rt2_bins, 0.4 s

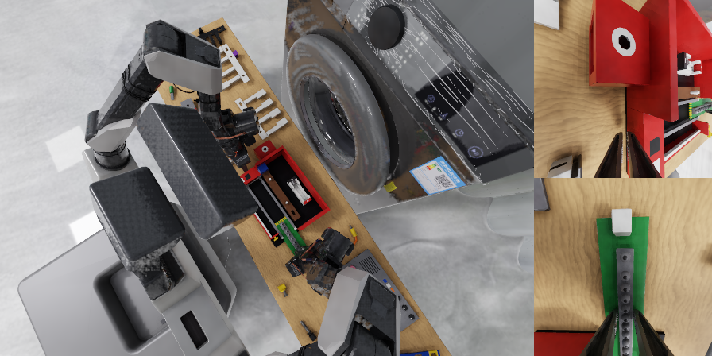R 250 -184 365, 2 25 -97, -100 1 -2, 13. L 248 119 364, 0 -50 -87, -1 -87 50, 0. Camera 186 -105 1167, 13 19 -97, 83 -56 0

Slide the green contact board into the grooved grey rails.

0 128 147 128 127 128 127 254 128 128 128 128 128 128 255
